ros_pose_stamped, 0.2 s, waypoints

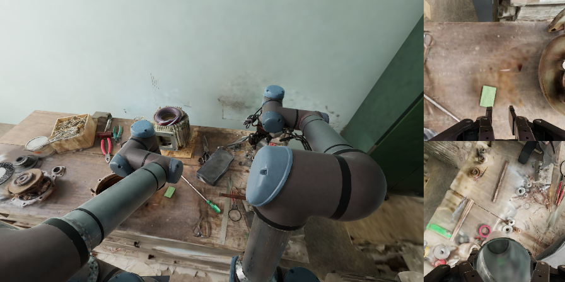R 585 -251 176, -1 0 -100, -35 94 1, 68. L 437 236 139, 0 1 -100, 19 98 1, 27. Camera -56 7 905, 68 -2 -73, -3 -100 0
right_pose: {position: {x: 0.5846, y: -0.2505, z: 0.1760}, orientation: {x: 0.176, y: -0.984, z: -0.003, w: 0.003}}
right_gripper: {position: 0.0685}
left_pose: {position: {x: 0.4370, y: 0.2362, z: 0.1389}, orientation: {x: 0.094, y: 0.996, z: 0.005, w: 0.001}}
left_gripper: {position: 0.0268}

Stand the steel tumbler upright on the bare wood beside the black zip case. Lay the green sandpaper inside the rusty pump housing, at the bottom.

right_pose: {position: {x: 0.5813, y: -0.1645, z: 0.1779}, orientation: {x: 0.141, y: -0.990, z: -0.003, w: 0.003}}
right_gripper: {position: 0.0287}
left_pose: {position: {x: 0.4363, y: 0.2108, z: 0.0674}, orientation: {x: 0.139, y: 0.990, z: 0.001, w: -0.001}}
left_gripper: {position: 0.0511}
